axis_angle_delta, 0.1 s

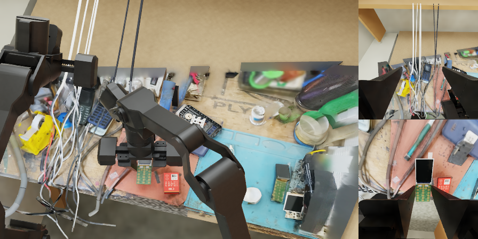R 256 48 53, 0 -1 -100, 16 -99 1, 31. L 349 230 281, 75 1 -66, 1 -100 1, 86. Camera -366 -146 1219, 55 10 -83, 18 -98 0

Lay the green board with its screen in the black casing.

right position: -0.1 0.0 0.3; rotation: -0.01 -0.03 1.00 22.2; gripper: 2.5
left position: 0.0 0.0 0.0; rotation: -0.64 0.18 -0.75 0.1
